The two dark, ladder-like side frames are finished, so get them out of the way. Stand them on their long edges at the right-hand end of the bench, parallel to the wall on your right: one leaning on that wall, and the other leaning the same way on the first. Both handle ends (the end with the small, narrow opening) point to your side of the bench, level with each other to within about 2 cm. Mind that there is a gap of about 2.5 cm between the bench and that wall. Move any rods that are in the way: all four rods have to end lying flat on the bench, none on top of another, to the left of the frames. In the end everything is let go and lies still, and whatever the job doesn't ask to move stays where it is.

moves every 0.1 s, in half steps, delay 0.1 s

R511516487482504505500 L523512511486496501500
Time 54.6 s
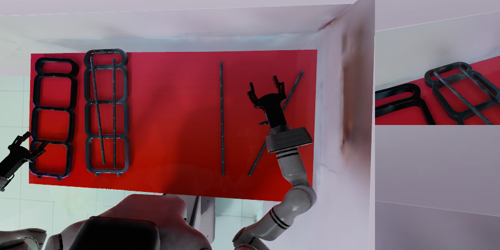C583 R537664279477526594597498524064e528656161 L354664237535557574590501457065e363647158

R521532475462506510500 L545526522474492501500
R534546462446510507491 L572536534464492506491
R540554456438512505491e601460523 L582544538456488508491
R544556452434516503488e602452541 L590546543454488510487e468492580
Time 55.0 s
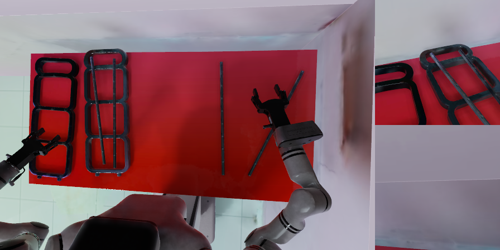C583 R542673272480555581598516513057e538652165 L367672242528576559594491467057e362647166

R548554451434518503493 L588546545455486512492e464480610
R546552454436520501490 L587542548455486516489
R546552454436524499493 L589540549457486518493
R546550454436526495490 L591540551459484518489
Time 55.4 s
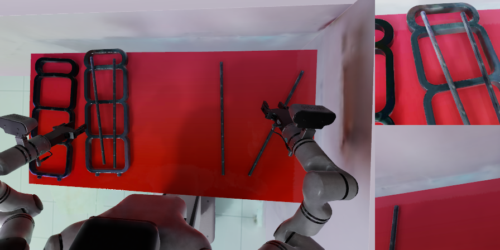C583 R550686261487587548597521487045e553642177 L385683250515594531598490485045e362644191

R546548454438528495493 L595542549459484516493e560456647
R544550456439530491490 L590544543463486514491e562450619
R542556456441530489493 L574544542467488516494
R525558475464518492495 L549550525480492509495
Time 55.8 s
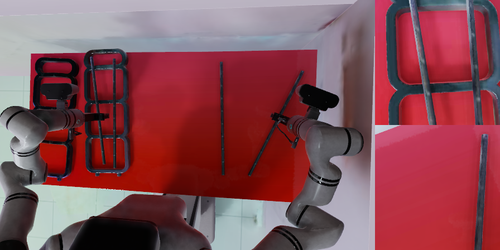C583 R558697252496599512592508463036e556635192 L399692257503600506600497498036e371638214

R512560491484508495500 L531550514492498504500
R502540498494504498500 L508534502
R498514500 L506510502e496498500
R500500504 Le492496500
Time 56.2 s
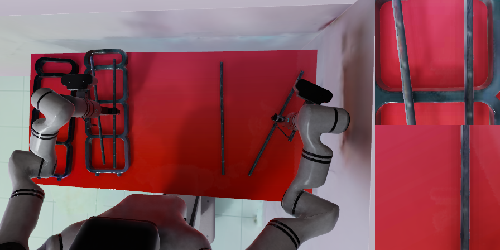C583 R561706249500600500590500456033e554634199 L405700260500600499600500501033e379637219

hold
hold
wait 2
R496504496
R494506494
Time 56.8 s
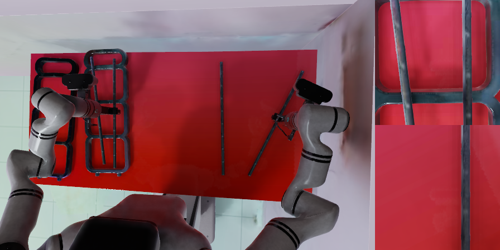C583 R560706250500600500590500456033e553634199 L405700260500600500600500501033e378636219

R494508492
R498510492
R498514494
R500512496
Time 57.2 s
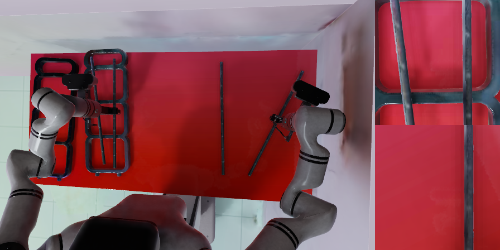C583 R560708249500600500590500456033e553635198 L405700260500600500600500501033e378636219

R500512498
R502514498
R500512498
R500510496
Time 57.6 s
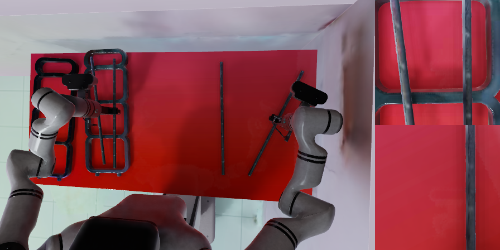C583 R559710249500600500590500456033e552636198 L405700260500600500600500501033e378636219

R500510498
R502510496
R502510498
R502510498
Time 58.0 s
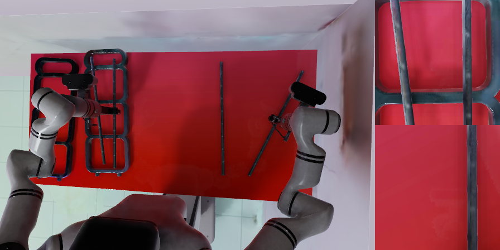C583 R559711249500600500590500456033e552636198 L405700260500600500600500501033e378636219

R500500500
hold
hold
hold
R500500500500500500468
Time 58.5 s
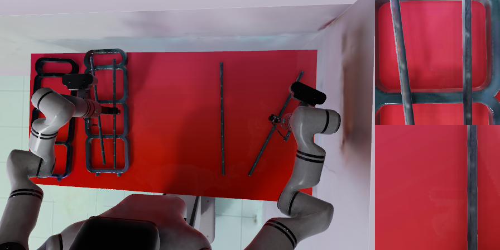C583 R559711249500600500590500456032e552636198 L405700260500600500600500501033e378636219

R500500500500500500468
R500500500500500500480
R500500500500500500490
R500500500500500500490
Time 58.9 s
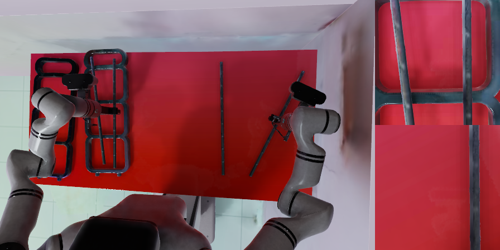C583 R560711249500600500590500456011e552636198 L405700260500600500600500501033e378636219

R500500500500500500490
R500472500 L494510498
R500444500500498500490 L486522499
R494444508502482500490 L486528497
R487460511502468500490 L494530498
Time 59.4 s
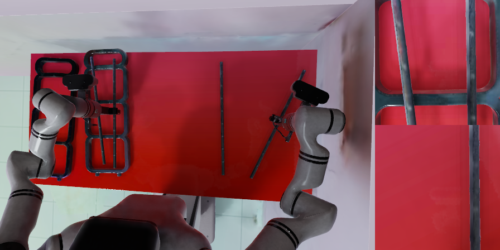C583 R559705249500600499591500458011e553635198 L403702260500600500600500501033e377637218

R480496509500464500490 L500518498500502498468
R482524509500466498490 L502508496500502498468
R488546505500480500490 L502502498500500500480
R496552502 L500500500500500500490
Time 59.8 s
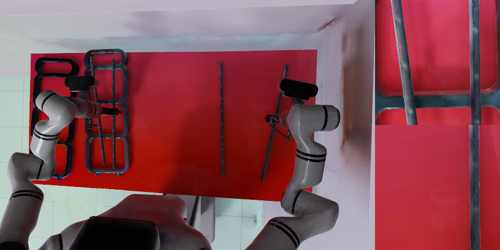C583 R556706251500600500598500481011e553634199 L403705260500600500600500500011e377638217

R502532496 L500500500500500500490e494494504
R498512498 L502500500500500500490e494494504
R500500500 L500500500
hold
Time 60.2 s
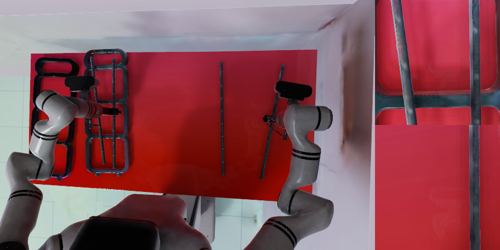C583 R555711251500600500598500482011e552636199 L403705260500600500600500500011e376637217

hold
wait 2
R502500500500500500518 L506476498
R502500500500500500518 L510452495
R500470500500500500515 L551464487
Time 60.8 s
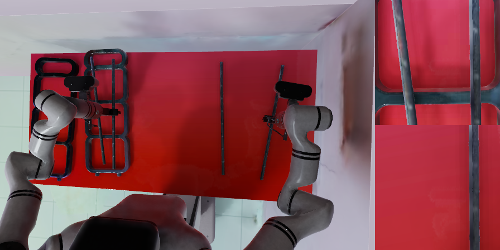C583 R555711250500600500598500482025e552635199 L404701259500600500600500501011e378637218

R498438502 L589488475
R473412515502498500500 L618508464
R447402523502494500500 L618512464
R419404530502488500507 L600528467e548504506
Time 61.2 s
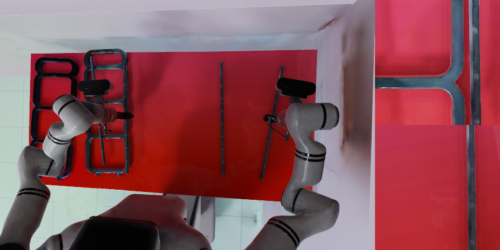C583 R550696252500600500599500483027e552631204 L423701253500600500600500502011e387638220

R410410533500488500507 L581542474e534502502
R402412535500486502508 L539548488
R402412533502486502505e471438566 L516550495
R404416533502486500507e471430562 L498532498
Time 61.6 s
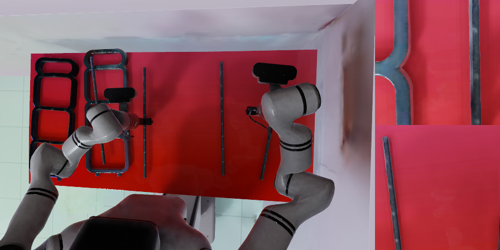C583 R531678258499600499600500490037e546623216 L433710251500600500600500500011e393639220

R410418533502486500505 L500512496
R437470523502492500500 Le487488511
R465524512 Le485484513
R488530501e506500498
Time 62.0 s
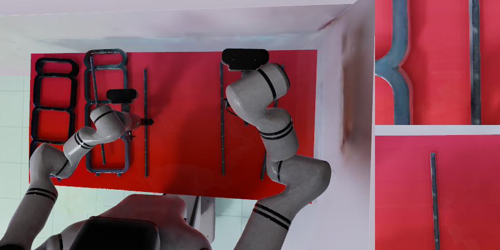C583 R519672262500600501600500496041e541616223 L433711250500600500600500501011e392639220

R494510500e510490497
R502498502
hold
hold
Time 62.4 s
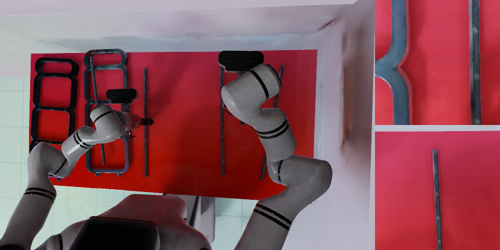C583 R518673262500600500600500496041e541616223 L433711250500600500600500500011e391638221

L500500500500502500518
L500500500500502500518
L498468500500500500515
L492440502500498502505
L459430518502498500500
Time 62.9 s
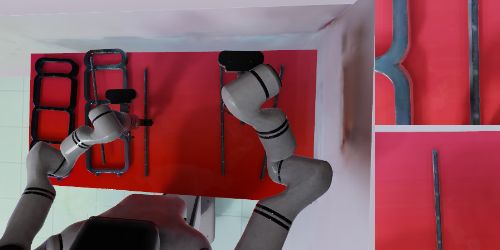C583 R518673262500600500600500496041e541616223 L433706250500600499600500501027e388636222

L419440526502496500500e433466514
L382458534502490502500e412468503
L374470537500488502500
L370478537500488502500
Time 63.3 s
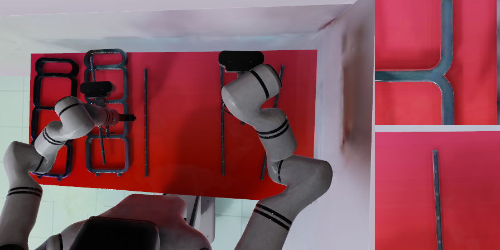C583 R518673262500600500600500496041e541616223 L414697255500600499600500504028e377631223

L372478537500488500500
L374484535500488500500
L378488534500488502500
L423516522500492502500
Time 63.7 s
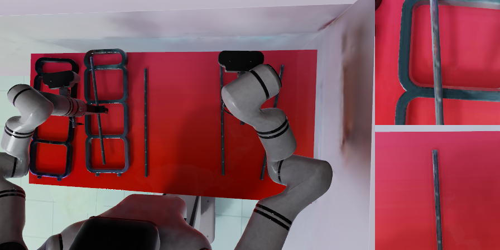C583 R518673262500600500600500496041e541616223 L390694262500600498599500511028e365627220

L465542512
L492534502
L498512500
hold
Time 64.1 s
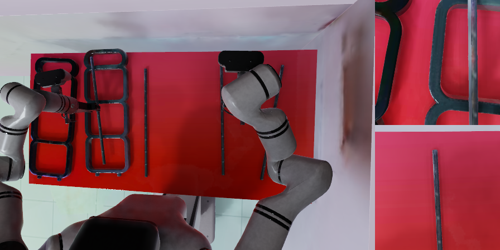C583 R518673262500600500600500496041e541616223 L385699263500600498599500513028e362627218

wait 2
L500510502
L500524502
L500532498502500500500
L500532498
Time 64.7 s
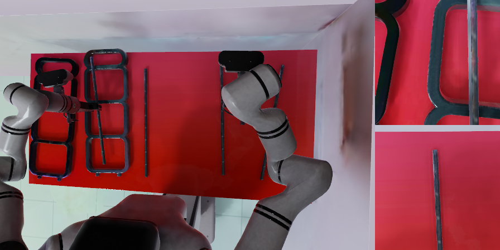C583 R518673262500600500600500496041e541616223 L385702264500600499599500512028e363628218

L500518498500500500472
L500506498500500500472
L500500500500500500483
L500502500500500500490
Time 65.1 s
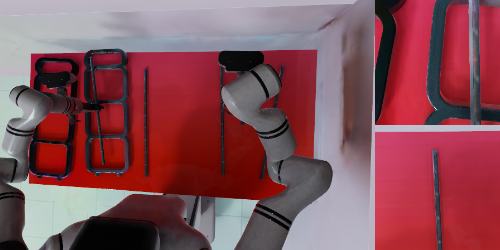C583 R518673262500600500600500496041e541616223 L385705263500600500599500512011e363629216

L500502500500500500490
L500500500500500500490
hold
L508474500
L516448497
L558458491502504500490
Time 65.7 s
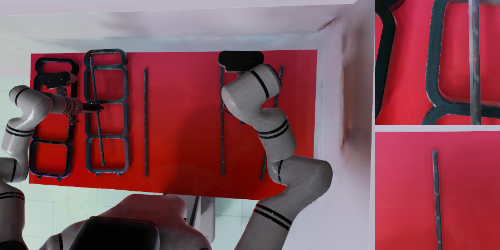C583 R518673262500600500600500496041e541616223 L387701263500600500599500512011e365629218

L595484481
L625502472498508498490
L627506471500510500490
L629508471500510500490
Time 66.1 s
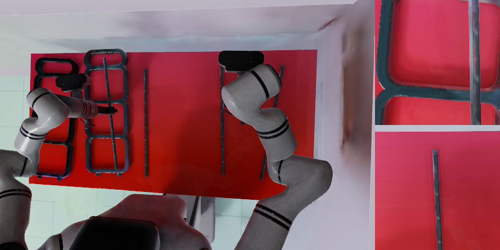C583 R518673262500600500600500496041e541616223 L408699258500600500600500510011e374631222

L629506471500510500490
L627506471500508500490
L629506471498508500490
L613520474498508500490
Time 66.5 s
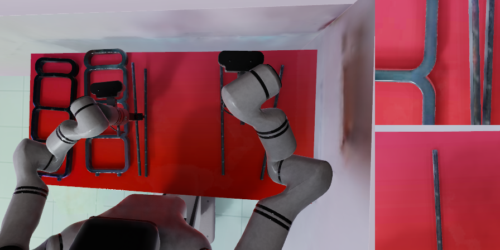C583 R518673262500600500600500496041e541616223 L431701253500600500600500506009e389633225

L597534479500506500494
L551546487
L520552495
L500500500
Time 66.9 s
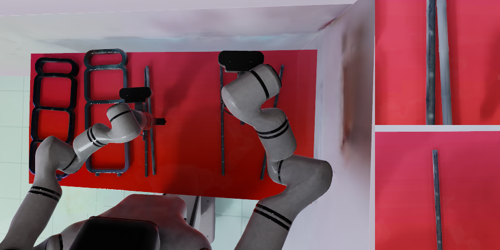C583 R518673262500600500600500496041e541616223 L446708250500600500600500502000e402634225

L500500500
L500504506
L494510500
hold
